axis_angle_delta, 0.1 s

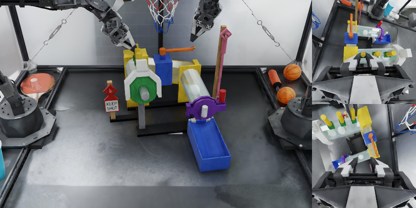R 137 -100 297, 7 42 -91, 98 -18 -1, 45. L 125 86 253, -5 -66 -75, -97 -15 19, 17. Camera -830 7 729, 81 1 -59, 1 -100 0

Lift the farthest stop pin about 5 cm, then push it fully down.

right position: 0.0 0.0 -0.1; rotation: -0.97 0.23 -0.09 0.2; gripper: 4.5
left position: -0.1 0.0 -0.4; rotation: 0.69 0.06 -0.72 0.9; gripper: 0.0
